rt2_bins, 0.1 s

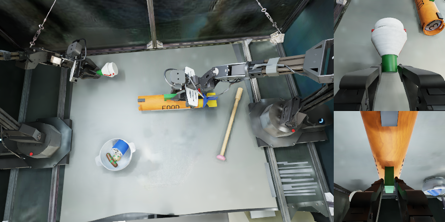R 128 -58 90, 2 68 -73, -100 4 1, 16. L 282 254 54, -12 -83 -55, -98 0 21, 23. Camera -181 -17 835, 32 -1 -95, -9 -100 -1

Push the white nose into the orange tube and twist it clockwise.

0 128 128 128 128 128 128 255 117 126 127 132 140 125 222
